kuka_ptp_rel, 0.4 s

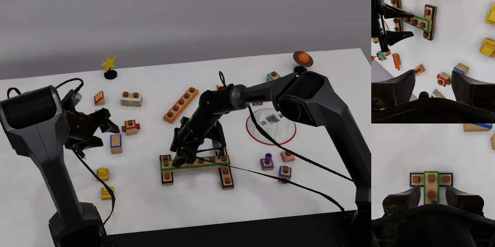R joints 42 133 -87 32 33 110, 303 89 63, 2 45 -89, 100 -1 1, 43. L joints 18 97 -44 -57 49 47, 311 265 161, 33 -59 -74, -10 76 -65, 53. Camera -489 151 1047, 68 -7 -73, -11 -99 0

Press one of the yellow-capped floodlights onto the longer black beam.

R: PTP_REL {A1 -5.18, A2 -7.88, A3 10.14, A4 2.81, A5 0.24, A6 -14.18}
R: GRIP(43.9)
L: PTP_REL {A1 -5.39, A2 -0.58, A3 1.33, A4 11.85, A5 -6.11, A6 -9.46}
L: GRIP(53.6)
